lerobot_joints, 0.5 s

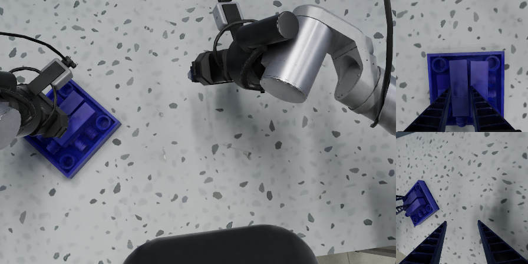R joints -52 -48 39 -107 -67 73 -37, 420 -63 173, 29 43 -85, 12 -90 -42, 54. L joints -29 49 -20 -99 57 80 109, 407 233 80, 22 -26 -94, -76 -65 -1, 34. Camera 167 -18 1012, 17 -2 -99, -14 -99 0
{"right_j1.pos": -52.4, "right_j2.pos": -48.3, "right_j3.pos": 38.9, "right_j4.pos": -106.6, "right_j5.pos": -67.4, "right_j6.pos": 72.9, "right_j7.pos": -37.3, "right_grip.pos": 52, "left_j1.pos": -28.9, "left_j2.pos": 48.9, "left_j3.pos": -20.2, "left_j4.pos": -99.5, "left_j5.pos": 57.2, "left_j6.pos": 80.4, "left_j7.pos": 108.9, "left_grip.pos": 33}

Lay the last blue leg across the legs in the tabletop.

{"right_j1.pos": -52.4, "right_j2.pos": -48.3, "right_j3.pos": 38.9, "right_j4.pos": -106.6, "right_j5.pos": -67.4, "right_j6.pos": 72.9, "right_j7.pos": -37.3, "right_grip.pos": 52, "left_j1.pos": -30.1, "left_j2.pos": 54.9, "left_j3.pos": -14.2, "left_j4.pos": -107.9, "left_j5.pos": 64.5, "left_j6.pos": 88.5, "left_j7.pos": 104.8, "left_grip.pos": 68}
